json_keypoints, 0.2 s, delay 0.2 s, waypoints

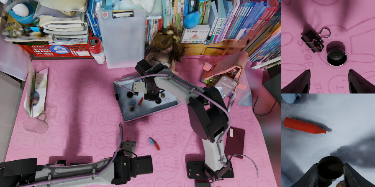R 347 -67 35, 2 2 -100, 99 -15 2, 31. L 23 54 58, 0 1 -100, -17 -99 -1, 45. Camera 48 -6 822, 37 -1 -93, -2 -100 0
{"right": {"points": [344.9, -69.0, 155.3, 322.3, -63.2, 34.9, 372.4, -71.0, 35.8]}, "left": {"points": [23.3, 53.0, 177.9, 18.0, 22.1, 57.6, 28.9, 86.1, 58.2]}}

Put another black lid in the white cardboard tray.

{"right": {"points": [345.2, -72.8, 136.9, 326.1, -70.1, 16.9, 363.7, -77.0, 16.9]}, "left": {"points": [20.0, 43.3, 175.8, 15.4, 11.3, 55.7, 24.7, 75.6, 55.8]}}
